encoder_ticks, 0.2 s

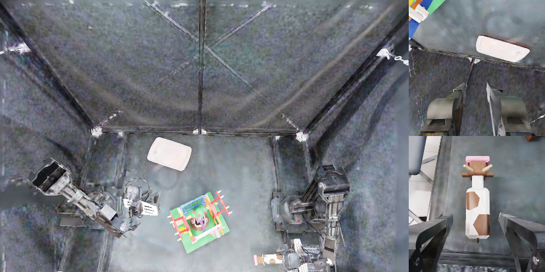R joints 98 -15 55 -45 61 121, -216 -365 86, -4 62 -79, 100 6 0, 59. L joints -32 -17 38 57 85 -131, 34 184 232, 75 -36 -55, 23 93 -28, 30. Camera -197 -1 1249, 44 -2 -90, 2 -100 3
3169,1881,2679,1537,2740,3420,59,1682,1852,2475,2693,3020,556,30

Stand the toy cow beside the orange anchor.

3149,1892,2684,1529,2723,3427,60,1682,1852,2475,2693,3020,556,30
